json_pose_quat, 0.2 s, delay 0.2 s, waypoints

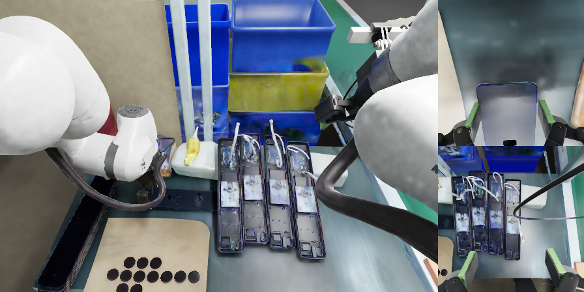R 351 -239 413, 50 -1 -86, 0 -100 1, 86. L 461 222 20, -1 6 -100, 100 -5 -1, 72. Camera -51 4 757, 71 0 -71, 0 -100 0
{"right": {"position": [0.351, -0.239, 0.413], "rotation": [0.006, 0.966, 0.004, 0.260], "gripper": 0.086}, "left": {"position": [0.461, 0.222, 0.020], "rotation": [0.024, -0.726, -0.687, -0.017], "gripper": 0.072}}

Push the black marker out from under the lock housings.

{"left": {"position": [0.461, 0.187, 0.028], "rotation": [0.022, -0.724, -0.689, -0.017], "gripper": 0.056}}
